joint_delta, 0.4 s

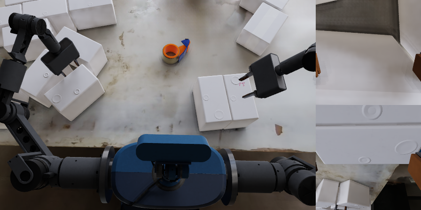R joints 24 30 -95 -52 -93 -53, 343 -309 248, -4 48 -88, -100 -8 0, 68. L joints -11 50 -53 85 -102 116, 459 428 145, -3 -4 -100, 77 -63 0, 68. Camera -36 35 1100, 33 0 -94, 2 -100 1

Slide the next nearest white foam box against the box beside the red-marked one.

R508496501502491500501 L501448461493494511500
